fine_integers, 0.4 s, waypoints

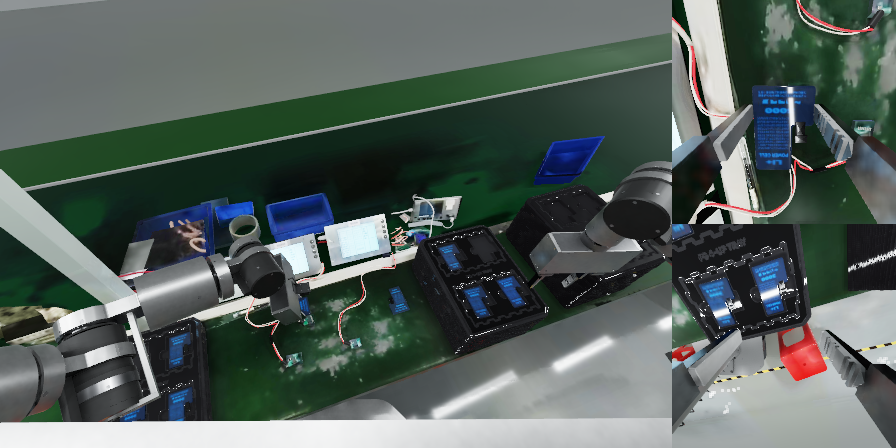R 408 -451 239, 0 0 -100, 1 -100 0, 67. L 439 98 65, 6 -25 -97, -97 -23 0, 50. Base. Camera 83 -1 848, 63 0 -78, -1 -100 -1
40780,-45130,23898,-31415,-196,-53,6731,43947,9756,6483,23270,-18334,3052,5042,0,0,0

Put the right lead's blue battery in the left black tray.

40790,-45117,23870,-31397,-183,-69,6712,43931,9740,6473,23264,-18334,3053,3554,599,104,391
